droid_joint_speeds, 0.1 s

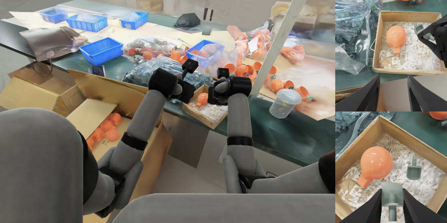R joints 1 -13 -2 -114 -10 77 1, 610 -148 94, 65 -1 -76, -7 -100 -5, 25. L joints -7 6 -25 -124 -11 76 -27, 570 -19 159, 57 -47 -68, -64 -77 0, 35. Torso joints 591. Base. Camera 65 62 581, 69 0 -72, 0 -100 0

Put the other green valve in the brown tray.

[0.04, -0.10, 0.00, -0.02, -0.46, 0.01, -0.22, 1.00, 0.00, 0.01, 0.01, 0.00, 0.00, 0.00, 0.01, 0.60, 0.000, 0.000, 0.000, 0.00]
